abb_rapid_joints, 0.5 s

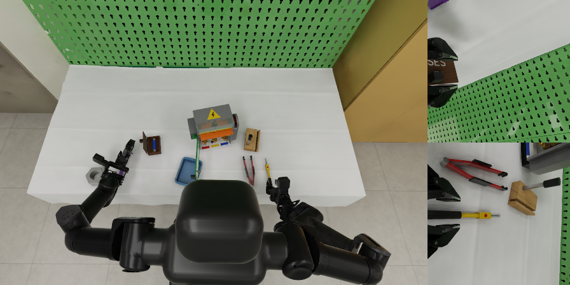R joints 31 -70 26 -123 -60 0 -33, 334 -295 58, 76 10 -64, 14 -99 0, 33. L joints -7 65 -46 -77 137 -5 -30, 510 457 99, 96 -22 -15, 7 -35 93, 36. Camera -21 12 1269, 43 0 -90, 3 -100 1
T_ROB_R: MoveAbsJ [31.2,-69.8,26.1,-122.9,-59.7,-0.2,-33.4], vmax, fine, tool0;
T_ROB_R: g_MoveTo 32.8;
T_ROB_L: MoveAbsJ [-6.7,65.0,-45.5,-76.7,137.4,-5.3,-30.5], vmax, fine, tool0;
T_ROB_L: g_MoveTo 36.0;

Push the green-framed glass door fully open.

T_ROB_R: MoveAbsJ [18.6,-58.4,34.5,-129.8,-47.5,14.8,-30.0], vmax, fine, tool0;
T_ROB_R: g_MoveTo 19.9;
T_ROB_L: MoveAbsJ [7.0,86.1,-53.9,-92.8,115.3,-25.7,-21.6], vmax, fine, tool0;
T_ROB_L: g_MoveTo 39.8;
